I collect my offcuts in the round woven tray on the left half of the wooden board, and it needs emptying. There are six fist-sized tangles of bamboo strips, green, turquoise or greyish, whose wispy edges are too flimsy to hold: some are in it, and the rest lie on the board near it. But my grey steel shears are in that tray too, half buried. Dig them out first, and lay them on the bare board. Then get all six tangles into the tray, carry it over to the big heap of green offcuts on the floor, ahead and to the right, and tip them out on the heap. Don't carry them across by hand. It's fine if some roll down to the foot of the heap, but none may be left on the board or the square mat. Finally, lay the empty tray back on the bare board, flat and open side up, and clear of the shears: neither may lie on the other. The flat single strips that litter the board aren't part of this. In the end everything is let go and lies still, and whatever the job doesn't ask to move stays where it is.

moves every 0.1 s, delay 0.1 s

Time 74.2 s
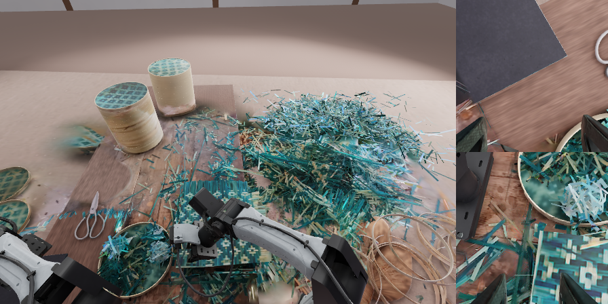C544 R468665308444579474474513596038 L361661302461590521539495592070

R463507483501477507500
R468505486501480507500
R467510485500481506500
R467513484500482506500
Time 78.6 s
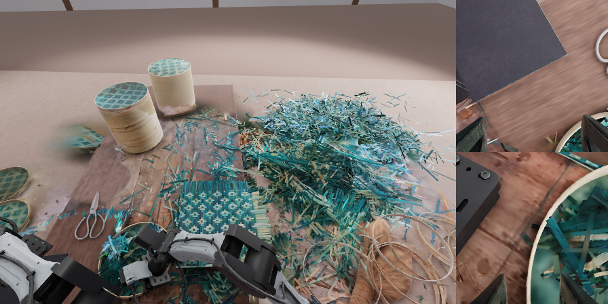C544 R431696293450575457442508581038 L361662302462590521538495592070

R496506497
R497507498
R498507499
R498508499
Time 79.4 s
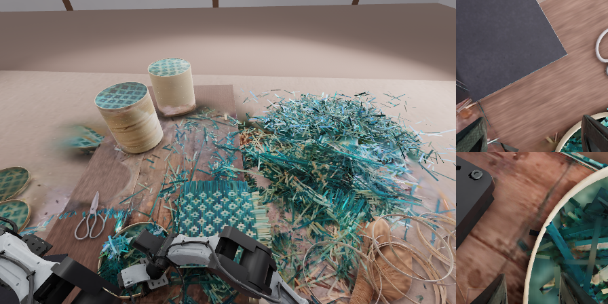C544 R429699292450575457442508581038 L361662302462590521538495592070

R502510499
R503513498
R504514498
R505513498
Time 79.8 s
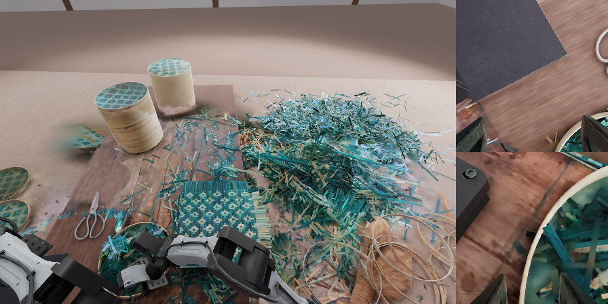C544 R428700292449574457442507581038 L361662302462590521538495592070

R506514498
R506515498
R506515498
R506516498
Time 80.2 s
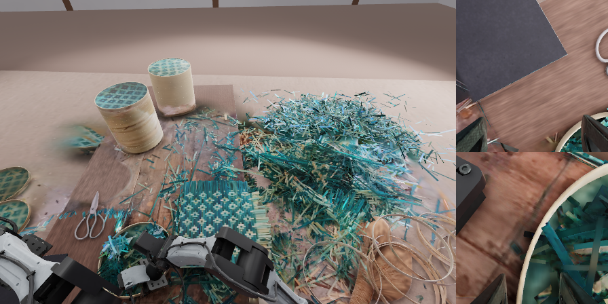C544 R428702293448574457442506581038 L361662302462590521538495592070

R507516497
R507515497
R507513497
R508513497500500496500
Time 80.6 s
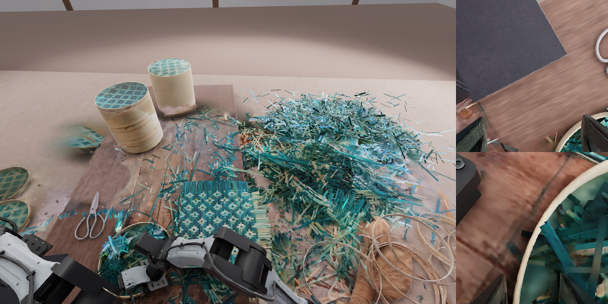C544 R427704293448574458442505581038 L361662302462590521538495592070

R509512497499500496500
R510512497499500496500
R509512497499500496500
R509511497499500496500
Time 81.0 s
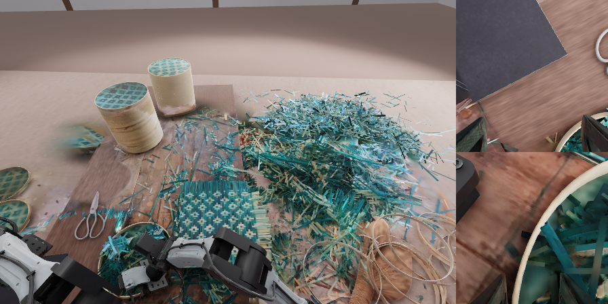C544 R427704293447574458442505581038 L361662302462590521538495592070

R500500500500500500500
hold
hold
hold
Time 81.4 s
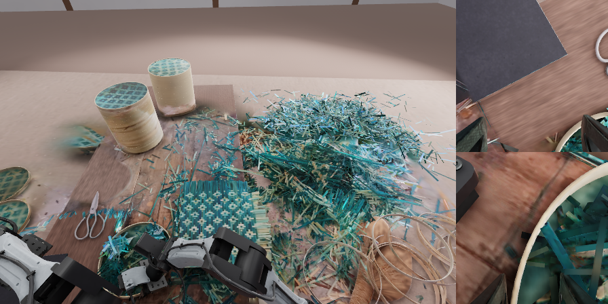C544 R427704293446573458442504581038 L361662302462590521538495592070

hold
R505500498499500496462
R510499496499500493462
R509499496499500493484
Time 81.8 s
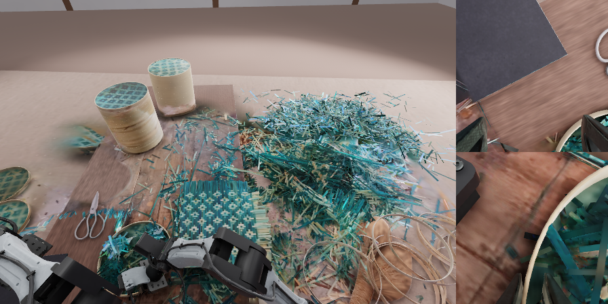C544 R427704292446573458442504581016 L361662302462590521538495592070

R508500498500500495500
R507493499500500496500
R507486500500500496500
R507474502500500496496
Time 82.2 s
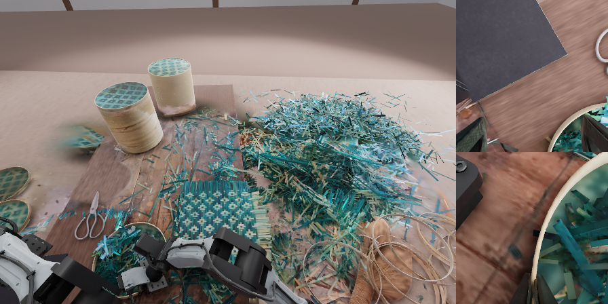C544 R427704292448574457442506581004 L361662302462590521538495592070

R507464504500500496496
R507451506500500497496
R506441509
R503433510
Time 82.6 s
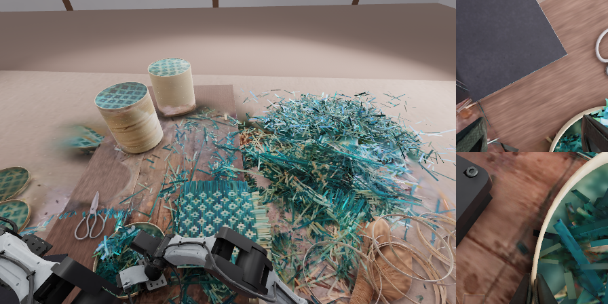C544 R429700292453576456442511581004 L361662302462590521538495592070

R499426513502500504496
R496434513503500508496
R495445510503499509496
R496457507503499509496
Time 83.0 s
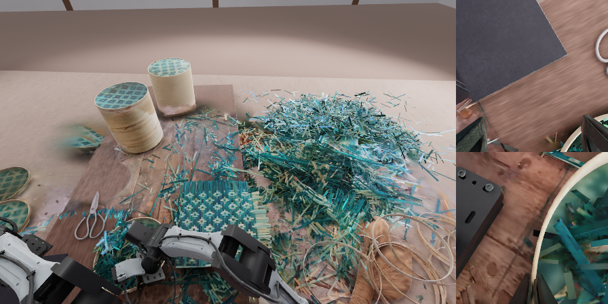C544 R430690293457578455444516581004 L361662302462590521538495592070

R494463506504498509496
R492464507504498511496
R490462507504498512496
R489464507504499512496
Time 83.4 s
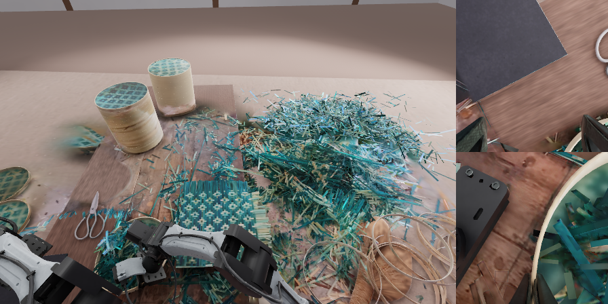C544 R431688293458578454444517581004 L361662302462590521538495592071

R490470506503499510496
R493483503502499506496
R496497500
R499506498
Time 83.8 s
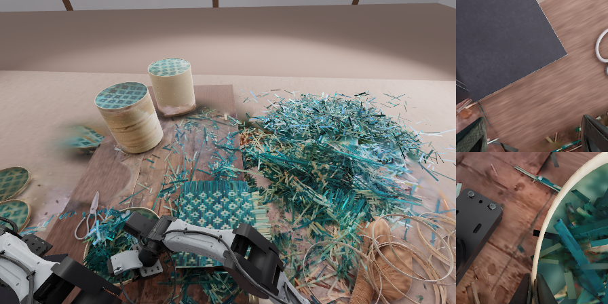C544 R429679295451576457442508581004 L361662302462590521538495592071

R500507498
R500507498
R500507498
R501507498
R501507498
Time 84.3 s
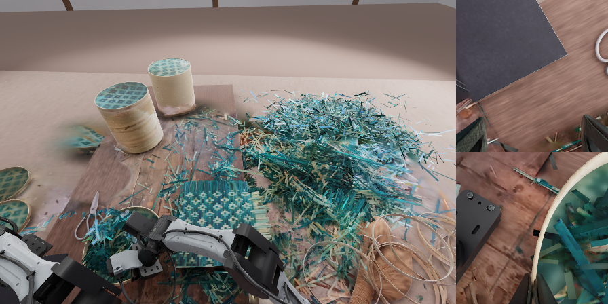C544 R428679295450576458442507581004 L361662302462590521538495592071

R501507498
R502507498
R502507499
R502507499
R501506499
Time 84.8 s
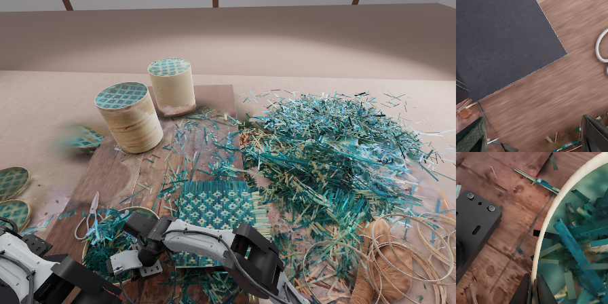C544 R428679295450576457442508581004 L361662302462590521538495592071

R501504500
hold
hold
hold
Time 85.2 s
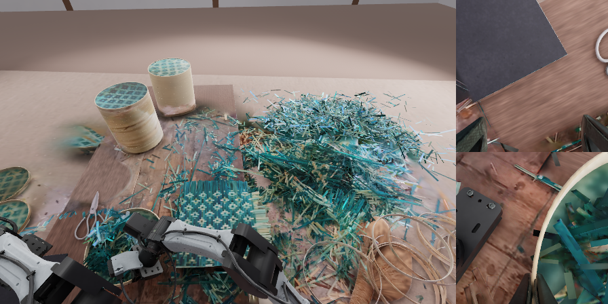C544 R429680295451576457442509581004 L361662302462590521538495592071

hold
R506489511500506500496
R512478522500512500496
R518472533500516500496
R520463542502519502496
R518459542504518504496
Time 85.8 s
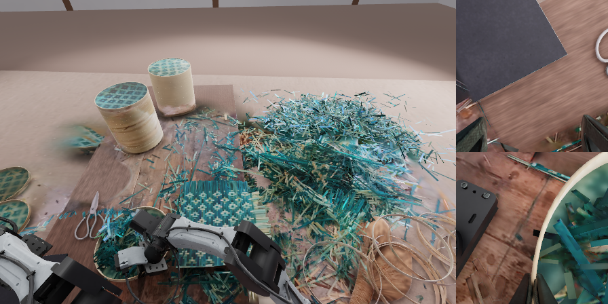C544 R432680300450576459450514586004 L361662302462590521538495592071

R520466541504518503496
R520476541504517502496
R522482543504518501496
R516484535504514502496
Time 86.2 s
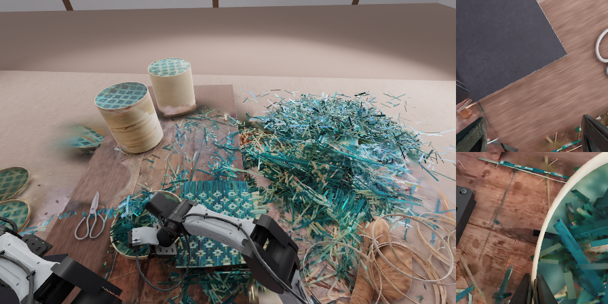C544 R438674311443576468465513593004 L361662302462590521538495592071

R516482536505514503496
R516479538506515503496
R519478543506517503496
R516478537506514503496
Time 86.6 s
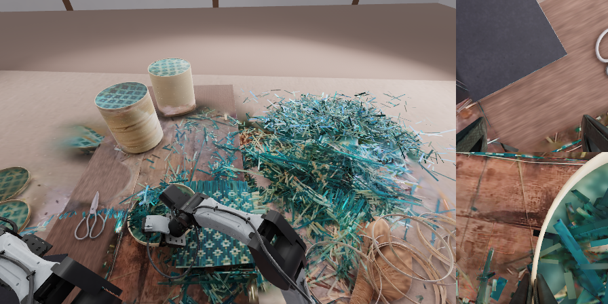C544 R444675321441576475478515596004 L361662302462590521538495592071

R517479539506515503496
R518481539506516503496
R521481543506518502496
R517481536506514502496
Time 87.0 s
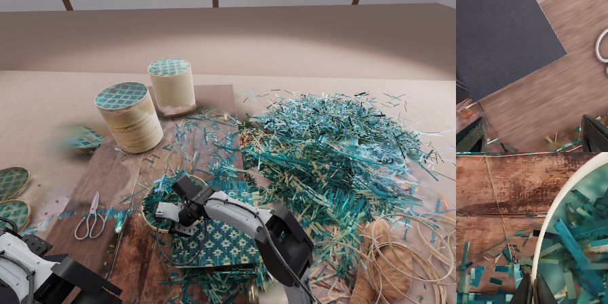C544 R450674331438577484492514599004 L361662302462590521538495592071

R518479538507515502496
R520479539507516502496
R523479543507518502496
R519479536507515502496
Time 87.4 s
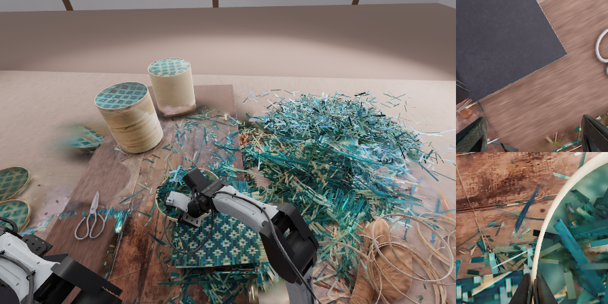C544 R455674341437577492505514599004 L361662302462590521538495592071

R521480538507515502496
R522480538507516502496
R525480542507517501496
R521480536507515501496
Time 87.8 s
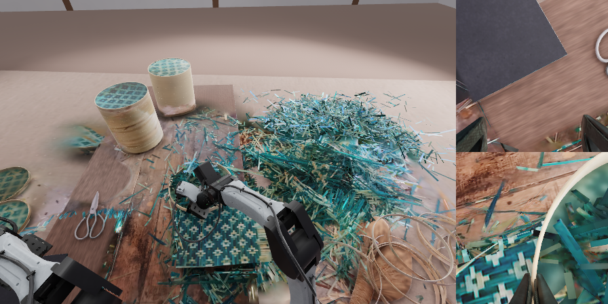C544 R461674351436577501519514597004 L361662302462590521538495592071

R523479537507515501496
R523479539507516501496
R526478544507518501496
R521478539508515501496
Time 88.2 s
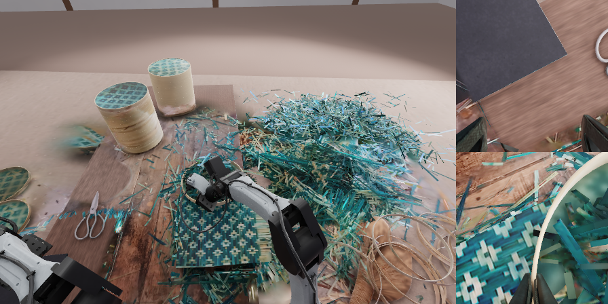C544 R469674360438578510532514594004 L361662302462590521538495592071

R522478541508516501496
R522478543508516501496
R525478547508517501496
R521480542508515501496
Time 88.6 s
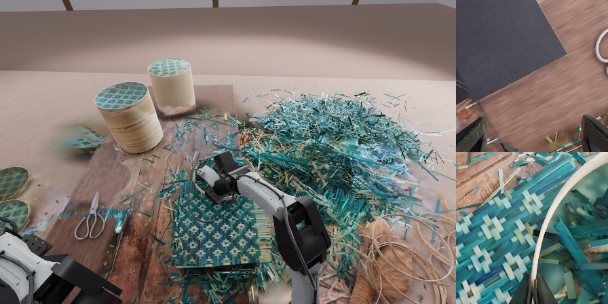C544 R476673369440578518545514588004 L361662302462590521538495592071

R523485543507515500496
R525489542506516499496
R528489546505517499496
R524488540506515499496
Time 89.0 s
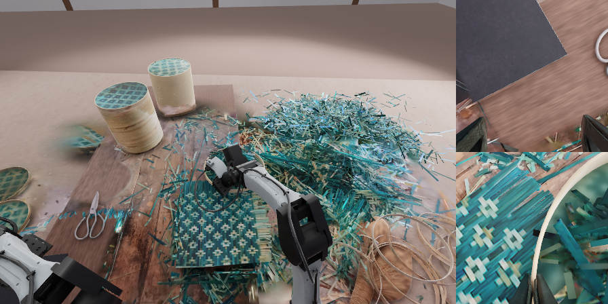C544 R483672378442577527556513582004 L361662302462590521538495592071

R526487541506516498496
R527487541506516498496
R531487545505518498496
R527488538505516498496
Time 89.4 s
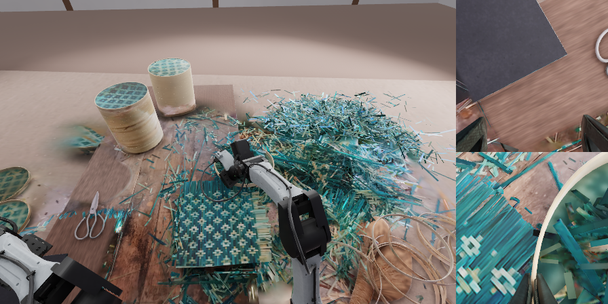C544 R490672388446577535566512574004 L361662302462590521538495592071

R530489538504517498496
R531490538504517498496
R533490542504518498496
R529490534504516497496
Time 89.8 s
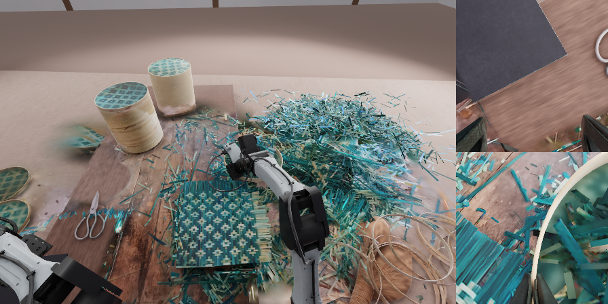C544 R497671398451576542575512565004 L361662302462590521538495592071

R532491534503517497496
R533491535502518496496
R535490540503519497496
R532491533503516497496
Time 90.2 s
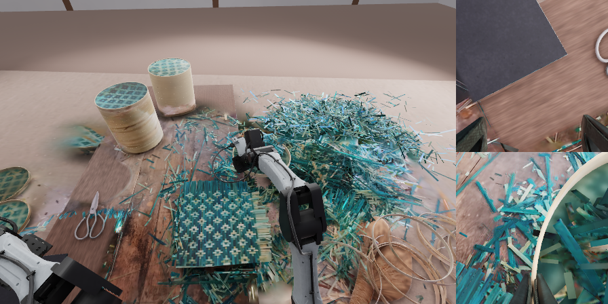C544 R504671408457576549583512555004 L361662302462590521538495592071

R535491531502517496496
R536489532501519496496
R538486537502521496496
R533488527502517496496
